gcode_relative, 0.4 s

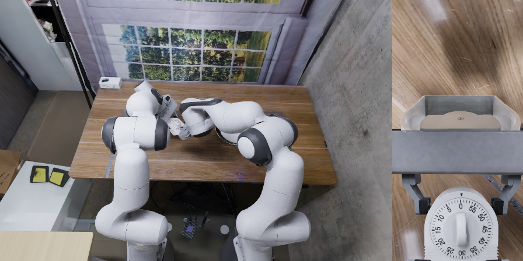R 553 89 164, 30 63 -72, 91 -42 1, 36. L 590 160 137, -24 -53 -81, 91 -42 0, 75. Camera -187 32 1217, 56 -1 -83, 0 -100 1

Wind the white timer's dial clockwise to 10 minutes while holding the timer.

T1 G91 G1 X12.1 Y22.8 Z-11.7 A-0.4 B-1.0 C1.1 S36.5
T2 G91 G1 X0.1 Y0.5 Z0.3 A0.0 B0.0 C0.0 S70.5
